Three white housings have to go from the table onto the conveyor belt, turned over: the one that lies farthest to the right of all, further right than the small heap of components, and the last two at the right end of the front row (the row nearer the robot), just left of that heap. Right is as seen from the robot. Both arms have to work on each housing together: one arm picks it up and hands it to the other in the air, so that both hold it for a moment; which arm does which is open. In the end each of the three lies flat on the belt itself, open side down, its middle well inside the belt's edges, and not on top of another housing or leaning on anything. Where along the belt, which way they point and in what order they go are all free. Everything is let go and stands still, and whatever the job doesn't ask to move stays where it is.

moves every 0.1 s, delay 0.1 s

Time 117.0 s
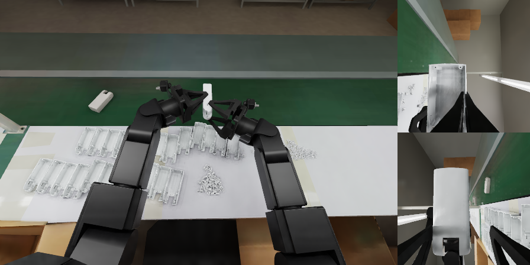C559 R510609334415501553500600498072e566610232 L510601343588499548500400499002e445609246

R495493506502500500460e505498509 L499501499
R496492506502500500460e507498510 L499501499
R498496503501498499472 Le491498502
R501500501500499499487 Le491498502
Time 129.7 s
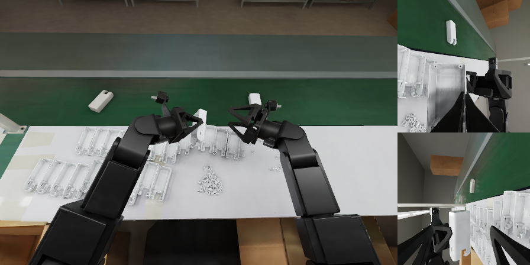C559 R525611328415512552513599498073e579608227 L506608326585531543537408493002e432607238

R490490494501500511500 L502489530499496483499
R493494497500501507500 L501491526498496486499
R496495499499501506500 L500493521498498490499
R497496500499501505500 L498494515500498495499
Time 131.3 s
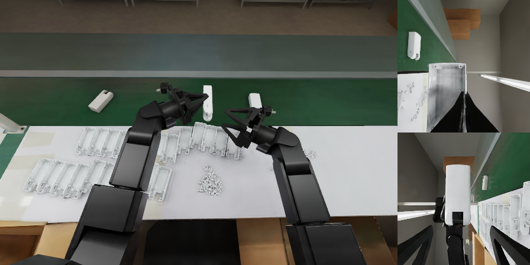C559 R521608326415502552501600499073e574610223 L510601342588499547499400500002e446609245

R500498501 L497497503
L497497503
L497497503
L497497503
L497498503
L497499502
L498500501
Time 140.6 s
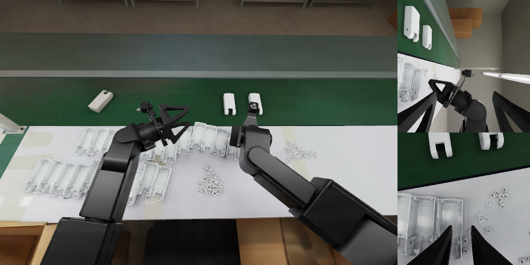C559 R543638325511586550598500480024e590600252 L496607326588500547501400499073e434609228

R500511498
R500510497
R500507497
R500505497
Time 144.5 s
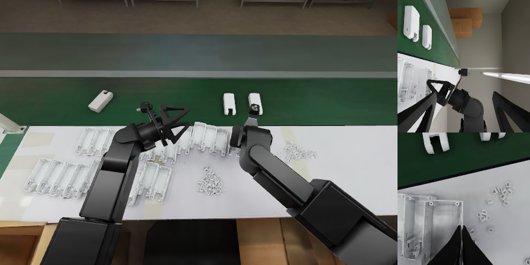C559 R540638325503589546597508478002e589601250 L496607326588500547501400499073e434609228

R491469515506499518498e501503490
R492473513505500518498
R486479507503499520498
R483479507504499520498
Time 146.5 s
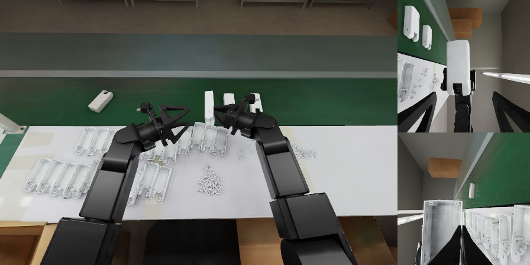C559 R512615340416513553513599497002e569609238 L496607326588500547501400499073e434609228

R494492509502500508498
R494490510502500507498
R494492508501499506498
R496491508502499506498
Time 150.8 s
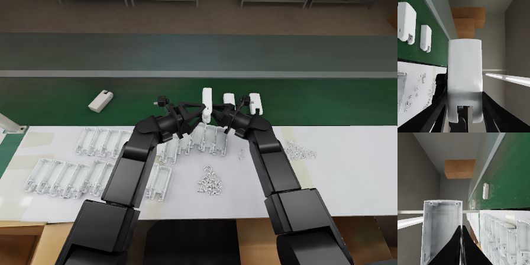C559 R510614342416499554498600499002e568609240 L508608333588503547503400501043e441609237

R499494504 L506497502500501499488
R499494504 L506497502500501499488
R499494504 L506496502
R499494504 L506496501
R499494504 L506496501
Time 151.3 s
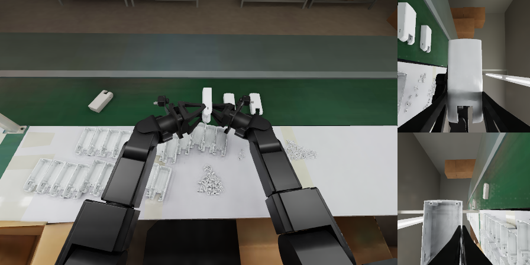C559 R510613342415500553499600499002e569609241 L508608333588503547503400501043e441609237

R500495503 L507497501
R501495502501500499524 L506498500
R501496501501500499524 L506499499
R507497497501500500517 L503499498
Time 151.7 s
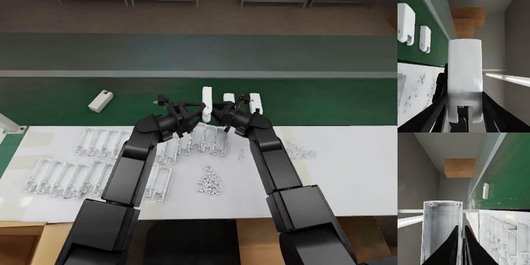C559 R509613343415500553500600499023e570608242 L508608333588503547503400500043e441609237

R513499493 L500498497
R522500488 L494500497500501501490
R526500483 L488502497500500502490
R529504481 L485505502500500508490
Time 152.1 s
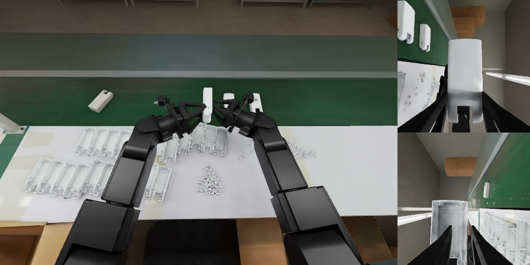C559 R514612340414499551499600500025e574608240 L508608332589503546504400500043e439609237

R529503483 L483510507500500513490
R524500486 L484510515502500517490
R521500488 L488507520503501520490
R516500490 L490506521502501519490
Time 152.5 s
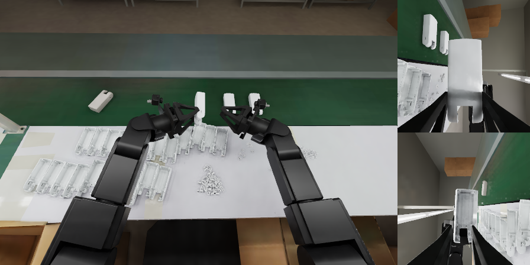C559 R522612335414500552500600500025e578608234 L502615336585524546527404500043e434607241

R513501491 L489510520501501520490
R508501493 L489512519501501520490
R506501495 L489511521501501519490
R505501496 L487514521500501520490
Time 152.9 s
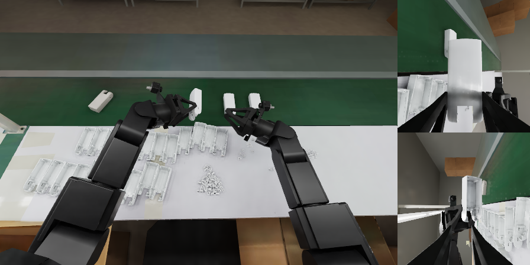C559 R524612334415500552500600500025e580608232 L498618344576545547553415498043e430603251

R505501496 L486516520500500520490
R505501496 L486515520500500520490
R505501496 L487516519500501520490
R503502497 L486517520500501520490
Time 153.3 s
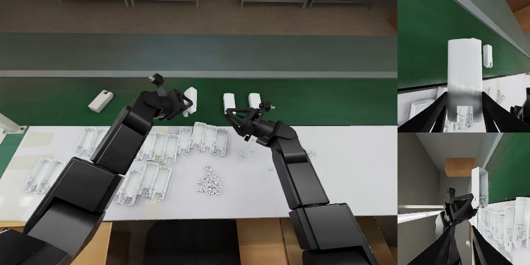C559 R525612333415500552500600500025e580608232 L494624351560564549574433496043e428599261

R502501498 L484520520499500521490
L484523520499500521490
L485524520499500521490
L485526519499499521490
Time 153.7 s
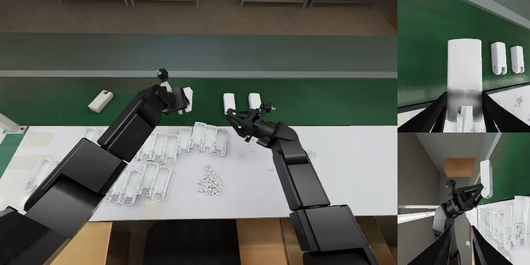C559 R525613333415500552500600500025e580608231 L488632359538578550591459496043e428594271

L488526519499500520490
L491526518498500519490
L495524519499500519490
L497522516499501516490
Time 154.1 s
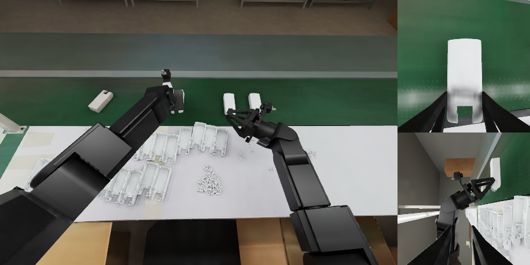C559 R525613333415500553500600500025e580608231 L482642367513585551599487496043e432589280

L496523513498500513490
L495522508499499509490e519497510
L499521504499500505490e517500505
L503517501
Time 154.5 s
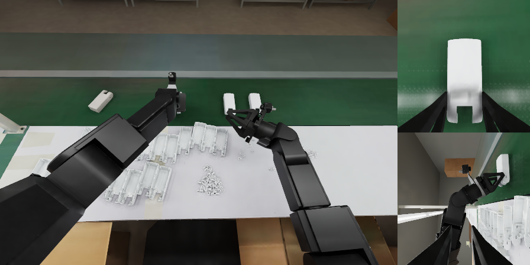C559 R525613333415500553500600500025e580608231 L481650370503586552600500495043e439587285

L500514501
L499511500
L498511497497498500490
L497511495497498500524
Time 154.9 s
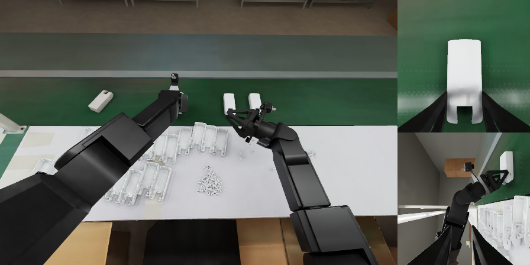C559 R525613333415500553500600500025e580608231 L481651372502585553600501495043e441587286

L497511495497498500524
L498504494497499500516
L502494496
L501481496
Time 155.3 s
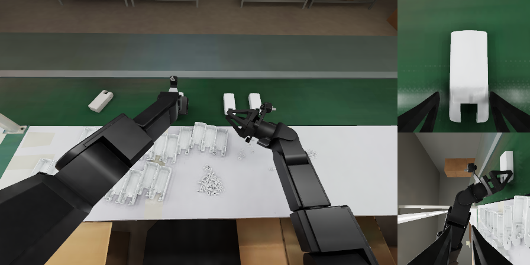C559 R525613333415500553500600500025e580608231 L481653370501587550600501496065e440587285

L501473496
L496477499
L494482498
L496486495
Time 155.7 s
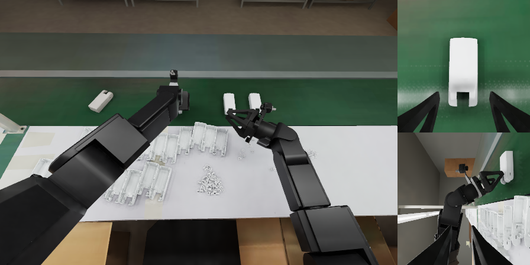C559 R525613333415500553500600500025e580608231 L481644369502587550600500497065e438588284

L498487495
L496489496
L496492497
L495494497
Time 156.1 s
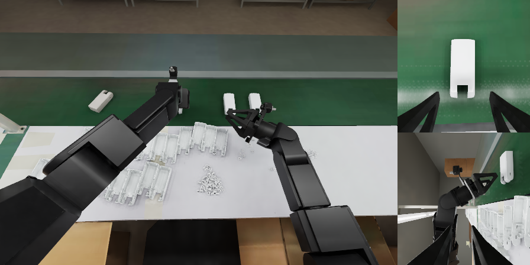C559 R525613333415500553500600500025e580608231 L482639367503586550600499496065e436588283

L495494497
L495494496
L495494496
L496497497
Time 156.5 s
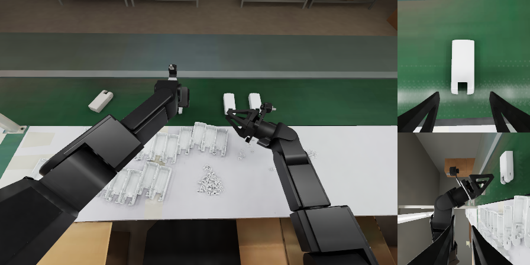C559 R525613333415500553500600500025e580608231 L482637366503586550600499496065e434588283

L495500499
L495501499
L494501499
L495502499
L495502499
L494502499
L495502499
L494502499
L494502499
L494502499
L494502499
L494502499
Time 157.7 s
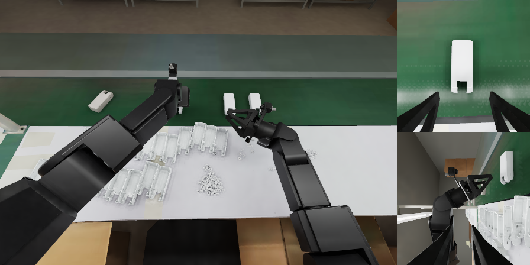C559 R525613333415500553500600500025e580608231 L482636366503586550600499496065e434587283

L496501499
hold
hold
hold
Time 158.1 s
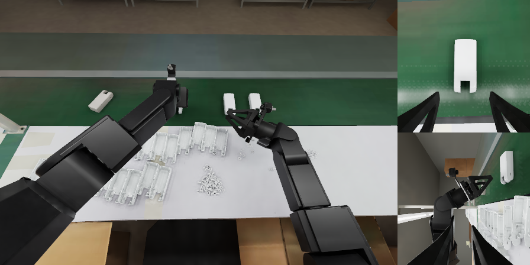C559 R525613333415500553500600500025e580608231 L481636366502586550600500496065e433587283

hold
hold
hold
hold
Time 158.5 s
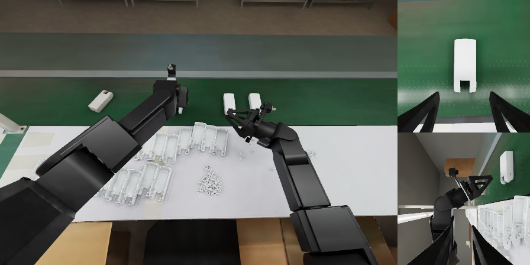C559 R525613333415500553500600500025e580608231 L481636366502586550600500496065e433587283

hold
hold
hold
hold
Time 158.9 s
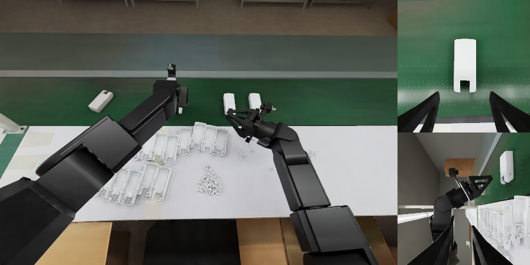C559 R525613333415500553500600500025e580608231 L481636366502586550600500496065e433587283

hold
hold
hold
hold
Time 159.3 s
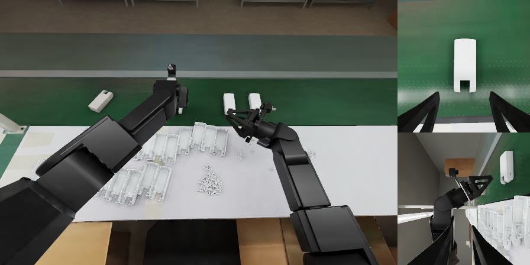C559 R525613333415500553500600500025e580608231 L481636366502586550600500496065e433587283

done
